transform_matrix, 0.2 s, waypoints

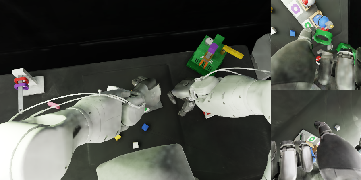R 388 -186 100, -28 0 -96, -95 -14 28, 41, tips -55 -70 201, -52 -119 200, -27 -76 100, -7 -79 93, 14 -82 85. L 445 -50 184, 51 12 -85, 36 -93 9, 51, tips -51 66 198, -50 128 198, -26 77 98, -6 78 94, 16 80 88. Camera 170 25 1028, 32 -6 -94, -18 -98 0
right matrix: 0.139 -0.949 -0.284 0.388 -0.990 -0.144 -0.001 -0.186 -0.040 0.281 -0.959 0.100; gripper: 0.041; thumb: -0.055 -0.070 0.201; index: -0.052 -0.119 0.200; middle: -0.027 -0.076 0.100; ring: -0.007 -0.079 0.093; little: 0.014 -0.082 0.085
left matrix: 0.780 0.364 0.508 0.445 0.358 -0.927 0.115 -0.050 0.513 0.092 -0.853 0.184; gripper: 0.051; thumb: -0.051 0.066 0.198; index: -0.050 0.128 0.198; middle: -0.026 0.077 0.098; ring: -0.006 0.078 0.094; little: 0.016 0.080 0.088

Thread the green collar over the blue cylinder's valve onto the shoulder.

right matrix: 0.139 -0.949 -0.283 0.388 -0.989 -0.145 -0.001 -0.186 -0.040 0.281 -0.959 0.100; gripper: 0.042
left matrix: 0.778 0.283 0.561 0.443 0.273 -0.956 0.104 -0.051 0.566 0.072 -0.821 0.170; gripper: 0.006; middle: -0.026 0.077 0.099
